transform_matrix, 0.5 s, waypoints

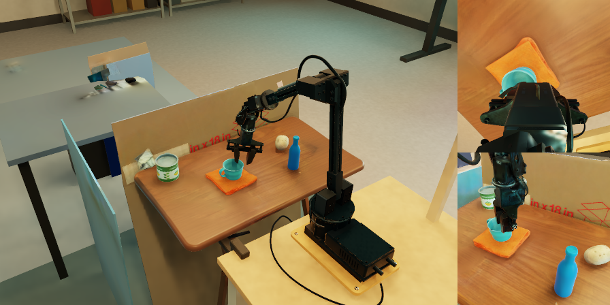R 291 49 71, 3 14 -99, -51 -85 -13, 23. Camera -459 573 735, 69 -44 -58, -54 -84 0
matrix: 0.861 -0.508 0.028 0.291 -0.506 -0.851 0.140 0.049 -0.047 -0.134 -0.990 0.071; gripper: 0.023

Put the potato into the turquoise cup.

matrix: 0.765 -0.644 0.015 0.352 -0.644 -0.764 0.030 -0.093 -0.007 -0.033 -0.999 0.072; gripper: 0.046
